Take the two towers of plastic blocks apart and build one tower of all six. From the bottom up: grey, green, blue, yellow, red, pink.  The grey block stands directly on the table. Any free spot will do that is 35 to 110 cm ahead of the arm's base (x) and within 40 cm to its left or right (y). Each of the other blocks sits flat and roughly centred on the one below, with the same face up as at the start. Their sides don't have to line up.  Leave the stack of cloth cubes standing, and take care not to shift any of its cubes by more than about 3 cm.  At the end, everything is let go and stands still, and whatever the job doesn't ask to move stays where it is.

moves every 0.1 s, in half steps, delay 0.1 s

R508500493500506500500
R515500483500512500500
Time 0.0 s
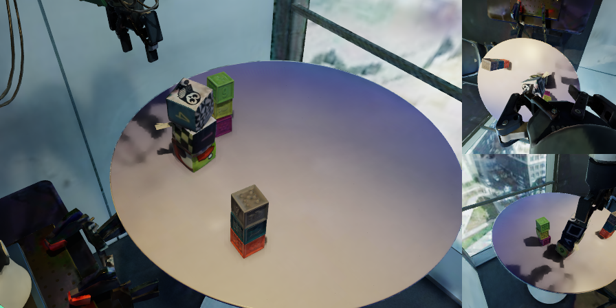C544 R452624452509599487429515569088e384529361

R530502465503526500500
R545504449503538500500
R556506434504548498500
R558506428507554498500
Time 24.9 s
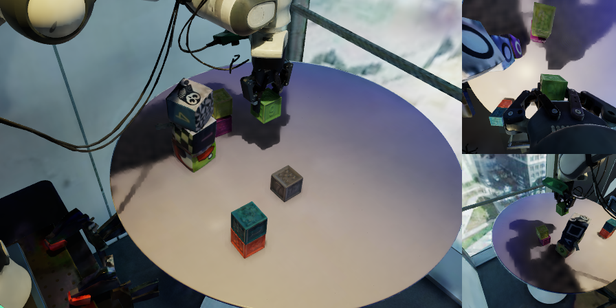C544 R522663460501600497580501561056e434557390

R533520452506502502490
R532522446506502502490
R530524442506502502490
R532528432506502502490
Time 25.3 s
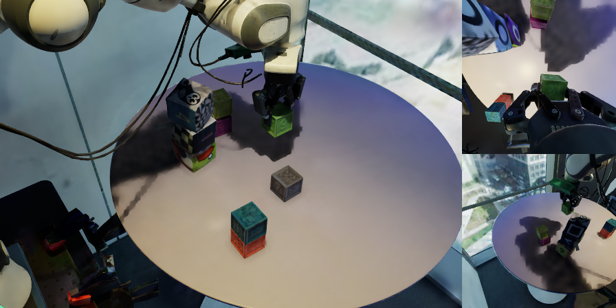C544 R528667451501600497580501560056e436557388

R525522446506502502490
R521522441506502502490
R516520437506502502490
R514520433504502501490
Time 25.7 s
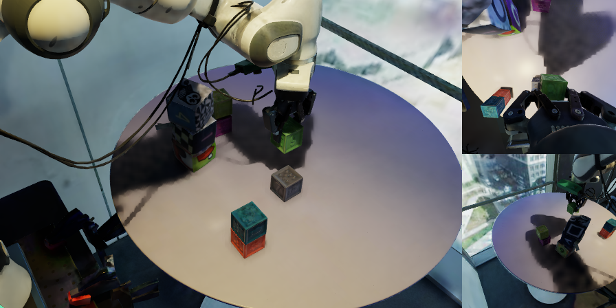C544 R533670441500600497580502560056e439558385

R509516444506502499490
R503518452506502499490
R494518464507502500490
R491516469506502502490
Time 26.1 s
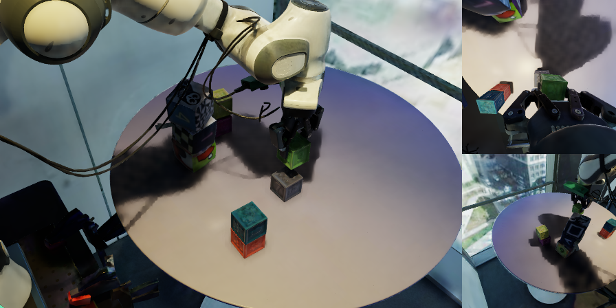C544 R536674432500600497580501560056e440558383

R490512473506502502490
R492508477
R491508486
R490510493
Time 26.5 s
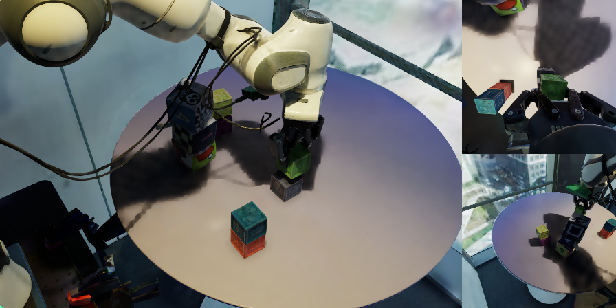C544 R536677429500600498580502559056e440558382

R491512496
R491514499
R494514498
R496512499
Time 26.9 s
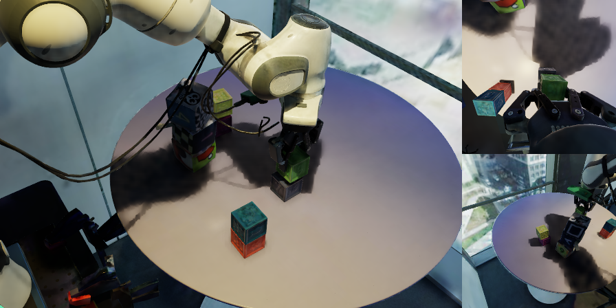C544 R535679428500600498580502560056e441558381

R497506500
hold
hold
hold
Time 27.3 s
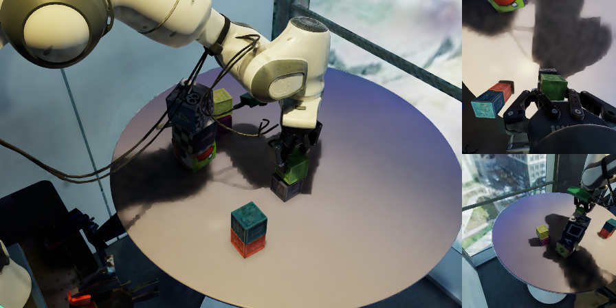C544 R535680428500600498580502560056e441558381

R494506501
R490514500
R488518499
R487518501
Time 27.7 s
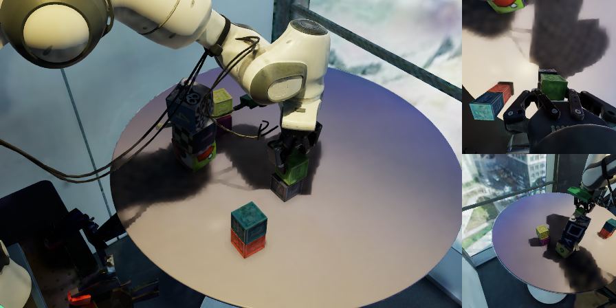C544 R534681428500600499581501559056e441558381

R490516500
R493512502
R495510504500500500519
R495510504500500500519
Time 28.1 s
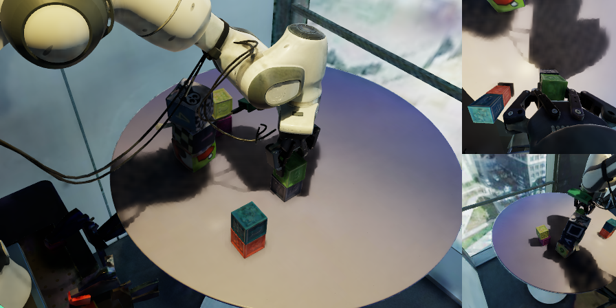C544 R534682428500600499581500559056e441558382

R495510504500500500519
R495508504500500500513
R496504502500500500505
R496502502
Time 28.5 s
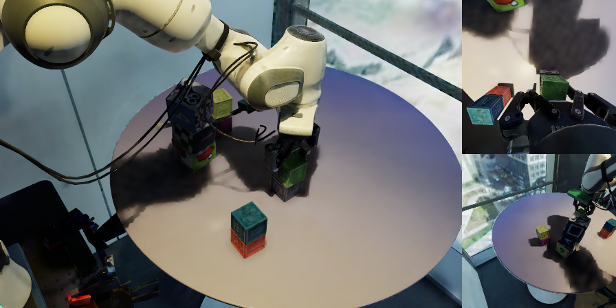C544 R533683428500600499581501559075e441559382

hold
hold
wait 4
R500484500500502500513
R500468500500502500513
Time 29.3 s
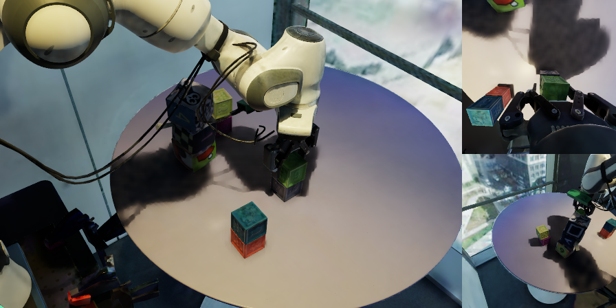C544 R533684428500600499581501559077e441558382

R496440495500500500511
R492412487
R469402455
R442400423499502504500
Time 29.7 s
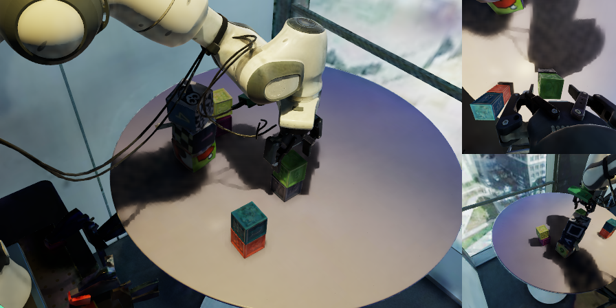C544 R535676428502600500581498559088e438555380

R426418404
R418436398498502506500
R417450400
R418464405499502504500
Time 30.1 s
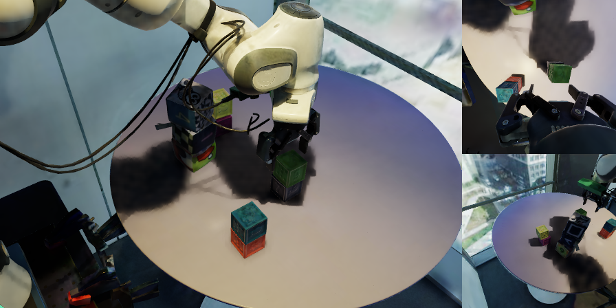C544 R528666415501600500582499557088e430546374

R423470409
R426474411502502501500
R431478412500502500500
R434480417501502498500
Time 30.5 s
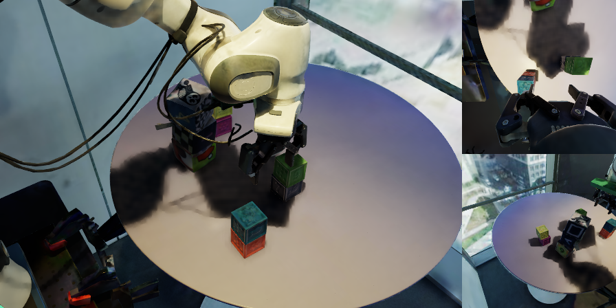C544 R519664402499600499583501556088e421539368

R443482426
R454484444
R461492454
R470498463501500498500
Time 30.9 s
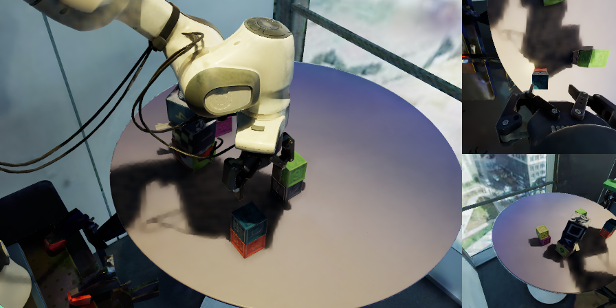C544 R512663393500600500584501555088e415536364

R475504467
R480504470
R485500477
R489502485
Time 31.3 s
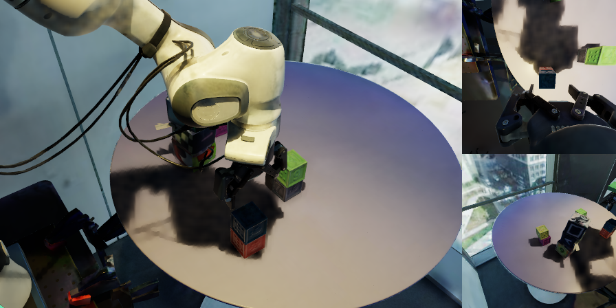C544 R509665389499600500584500554088e413534362

R494504491
R496506495
R499510494
R501508496
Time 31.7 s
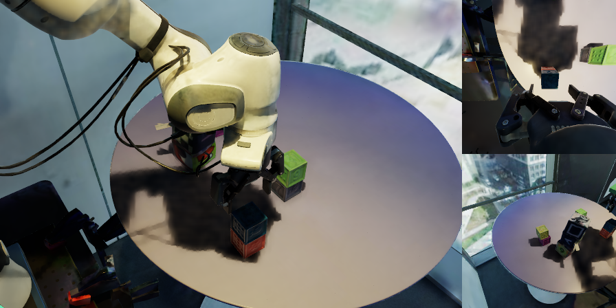C544 R508666388500600500584500554088e413534362

R501506496
R504502495
R505500496
R505500496
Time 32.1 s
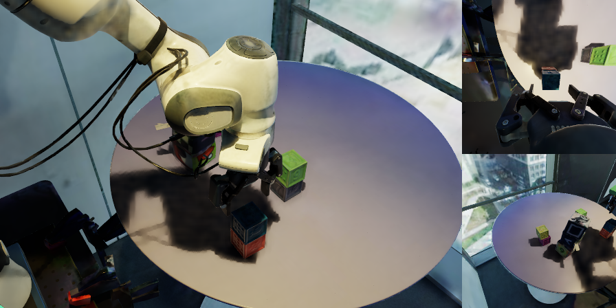C544 R507667388500600500584500554088e413534362

R505500496
R505500496
R505500496
R505500496
R504500498
R504500501
R503500502
R502500504
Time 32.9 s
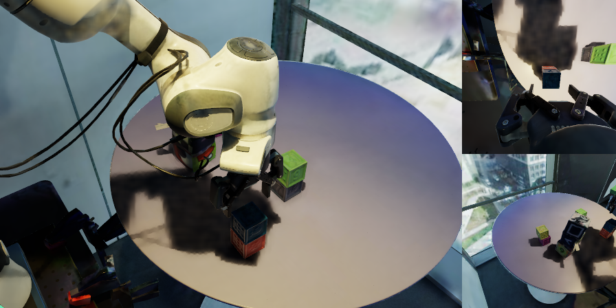C544 R508667387500600500584500555088e413534362

R502500504
R505512506
R508522506
R511546505499496502500
R515564506
R512574507
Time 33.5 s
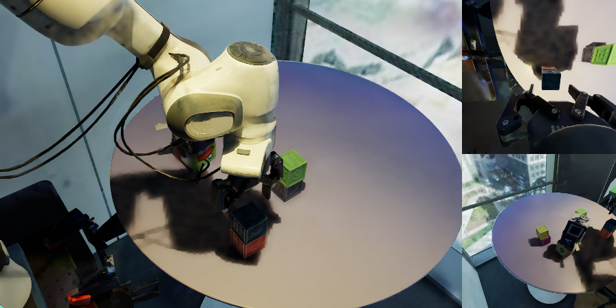C544 R508671387500600500583500556088e416536363

R512578507
R511564505
R511550505
R511528505500498500460
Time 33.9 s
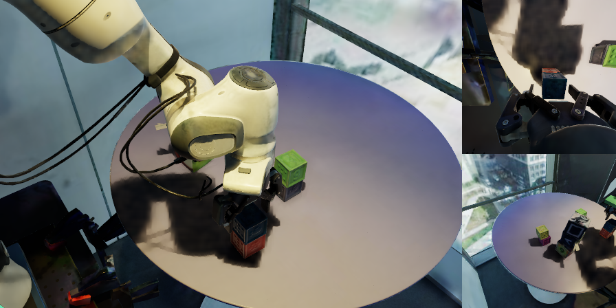C544 R508682387500600500583501556088e422539365

R511512505500498500460
R510502507500500500460
R508498506500500500460
R508498506500500500460
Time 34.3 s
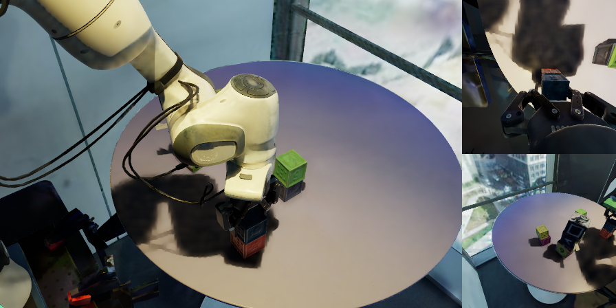C544 R509683388500600499582500557058e424540366

R506498505500500500460
R505500504500500500460
R505500504500500500460
R505500504500500500460
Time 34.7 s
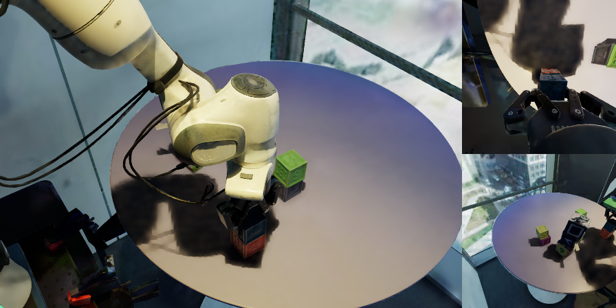C544 R509683388500600499582500557055e424540366

R505500504
R505500504
R505500504
R505500504
R503484502
R502470501
R506440512
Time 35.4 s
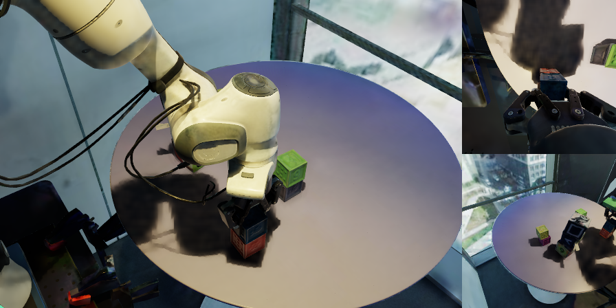C544 R510683388501600500582499557055e424540366

R508412523
R521396550
R531388572
R534406582
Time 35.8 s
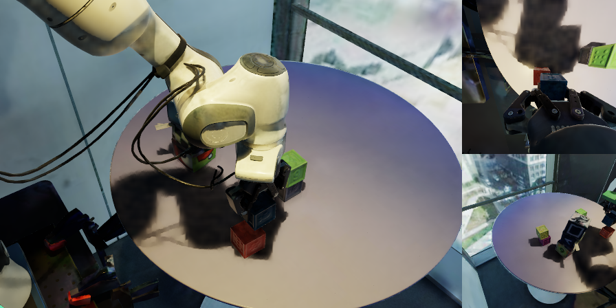C544 R515671394502600501581498558055e422539366

R535428585496502505490
R533448576496502505490
R538466573496504505490
R543478574495504506490
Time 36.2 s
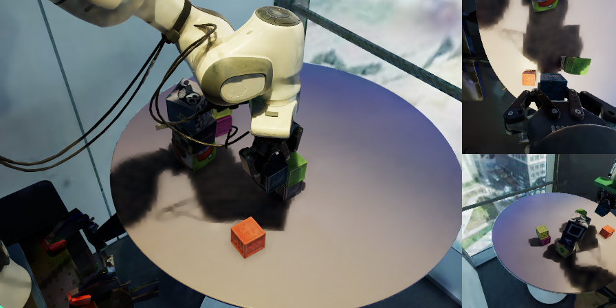C544 R521661407502600502580497560055e422539368

R546484573495504506490
R548492577494504505490
R546496576495504504490
R542500568495504504490
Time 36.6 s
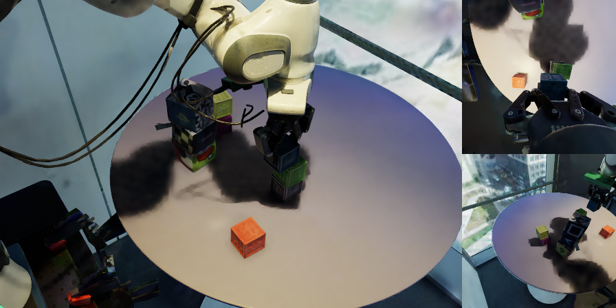C544 R528659419502600502580497560055e427543373

R530502547495506504490
R522512534494506505490
R517516525494506505490
R513518519494506505490
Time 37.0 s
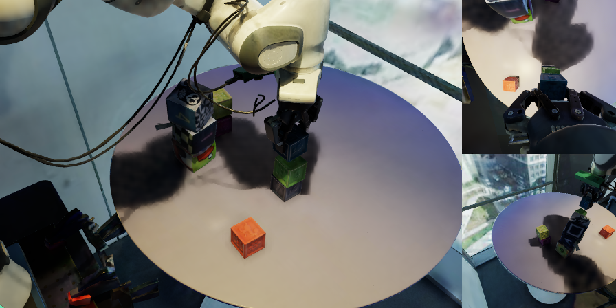C544 R533661425501600502579497561055e432548376

R510518517495506504490
R505512514495506504490
R500512507495506504490
R496510505493506502490
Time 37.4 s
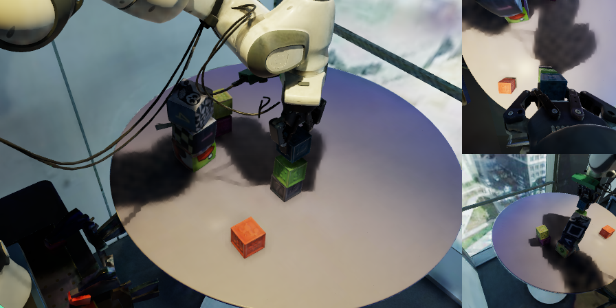C544 R535664428501600502579498561055e435551378

R494512501493506502490
R494514501494506501490
R496510499494506501490
R497504498494506501490
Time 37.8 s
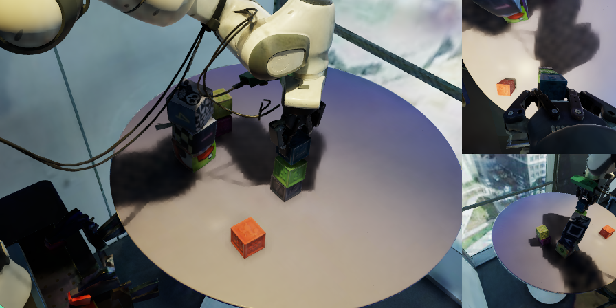C544 R534667428500600502580499561055e436552379

R498498499496506499490
R500496500496504499490
R498494499496504499490
R498494499496504499490
R498496499496504499490
R498496499496504499490
R498496499496504499490
R498496499496504499490
R498496499496504499490
R497496498496504499490
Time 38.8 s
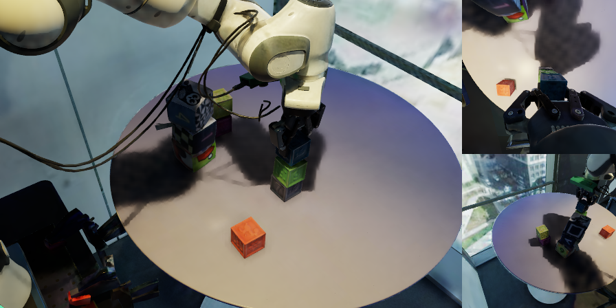C544 R535667429500600502580499560055e436552379

R498496496
R498498493
R500498490
R500498490
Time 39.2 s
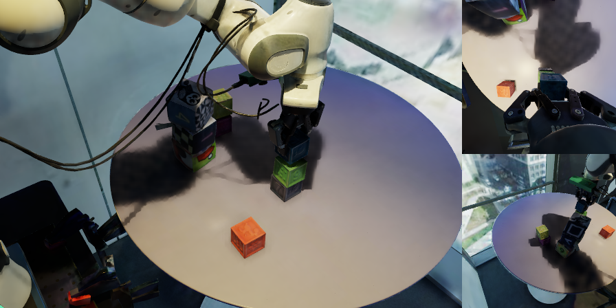C544 R534667429500600501581499559055e436552379

R500498490
R500498490
R500498490
R499498492
R498498493
R498498496
R497498498
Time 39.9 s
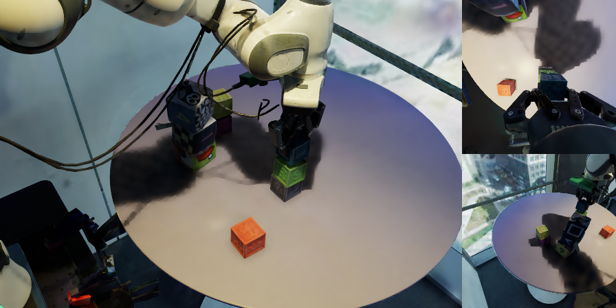C544 R535667428500600500581500559055e436552380

R498498499
hold
R495504496
R493510492
R493516492
R491522491
R493522492
R496520495
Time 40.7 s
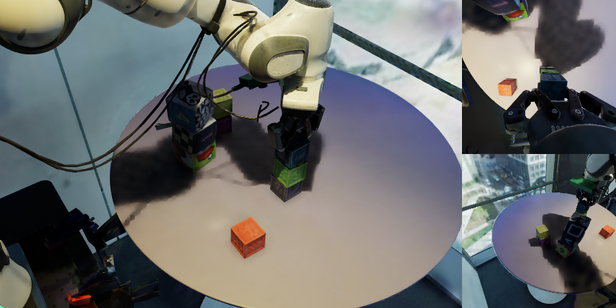C544 R534668427499600499581501559055e436553380

R498514499501500498520
R500508500501500498520
R502506501502500497520
R502506501502500497514
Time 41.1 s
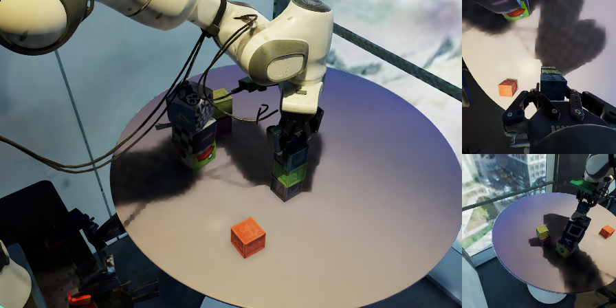C544 R533669427499600499581502559070e436553380

R502506501502500497505
R502506501
R502506501
R500506500
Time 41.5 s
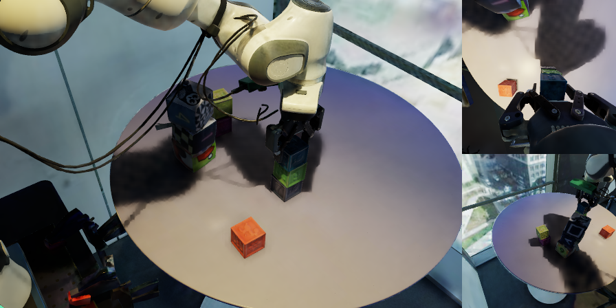C544 R534670427499600499581501559075e436553380

R500504500
hold
hold
hold
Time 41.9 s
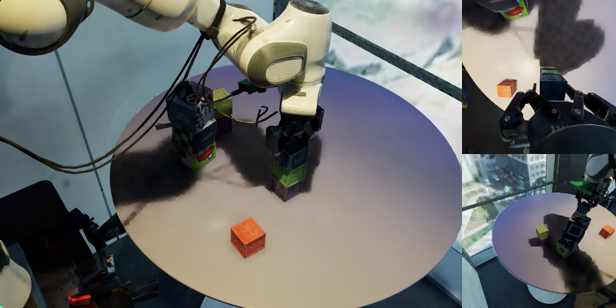C544 R534670427500600499581500559075e436553380

R498482499502500501513
R498466499502500501513
R495440506502500501511
R492418514
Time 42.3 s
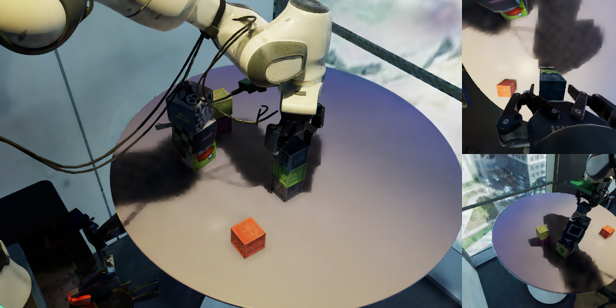C544 R535667427501600500581499559088e435552380

R477404545
R463398574
R453414592
R450432595499502504500
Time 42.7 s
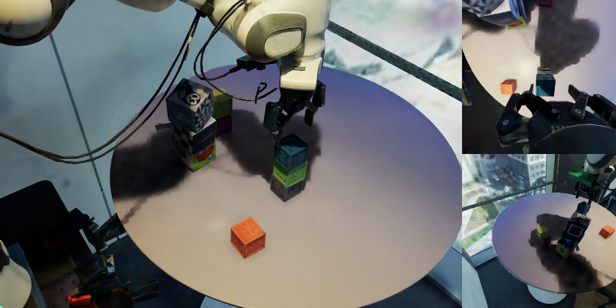C544 R532655435502600501581498559088e432550380

R452448589496504505500
R469468556496502505500
R470474555496502505500
R467476558498504506500
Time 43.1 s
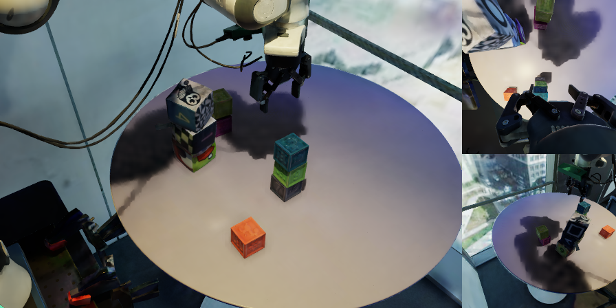C544 R526650448502600501582498558088e429549383

R462474572498504506500
R469480559496504505500
R466484564496504505500
R463490567496504505500
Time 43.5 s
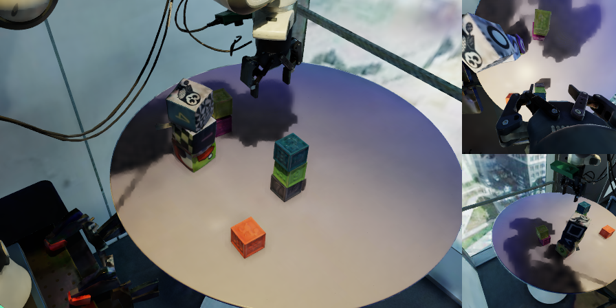C544 R521646457502600501583498556088e427549386

R459494576496504505500
R469496559
R465502561498504503500
R461506563498504503500
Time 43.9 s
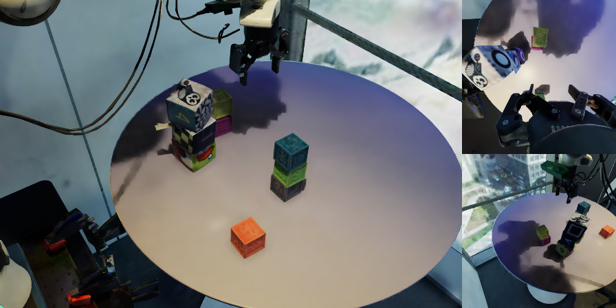C544 R515646467502600501584498555088e426550389

R452508572496504505500
R463506557
R459514556496504505500
R455522554498504503500
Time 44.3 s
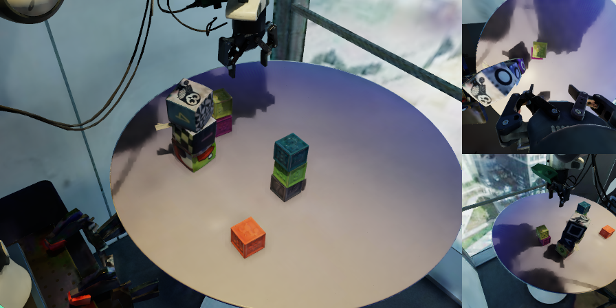C544 R509647476502600501585498553088e425551393

R446528560498504503500
R459522549
R457530548
R456538547500504503500
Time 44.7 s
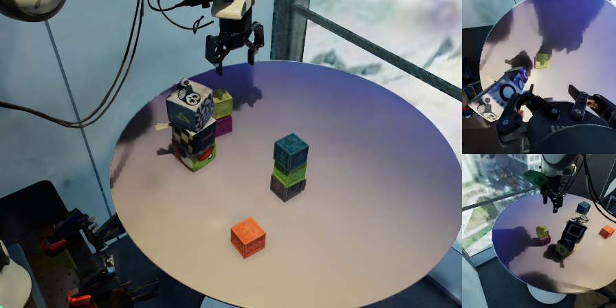C544 R501651483501600499586500552088e424553396

R453544547
R460540538
R464540528
R470538520
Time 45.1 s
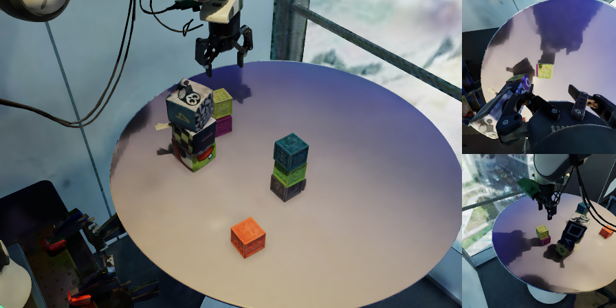C544 R494657488500600499586501550088e423555399

R475536514
R476534512
R480528510
R486520509
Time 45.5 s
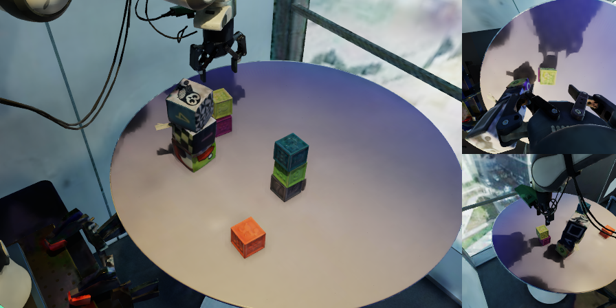C544 R491662490500600499587501550088e423555400

R490518507
R492518507
R495520506
R495522506
